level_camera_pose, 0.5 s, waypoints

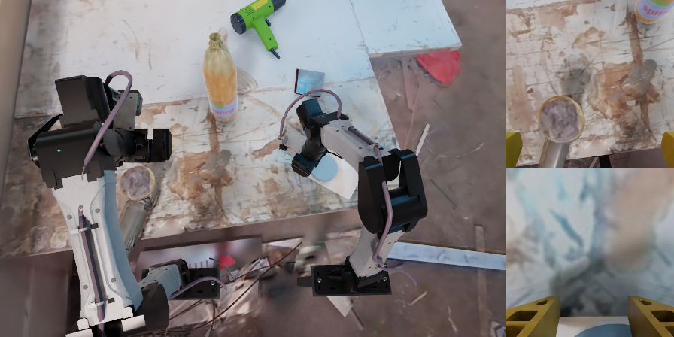R 171 856 348, -5 100 3, 53 0 85, 44. L -230 567 273, -2 88 47, 100 1 1, 94. Camera 868, 1 93 36, 100 -1 0
R543714337495600503553500585044 L443642318498588547600501501094

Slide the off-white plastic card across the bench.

R557713330497600503552499585043
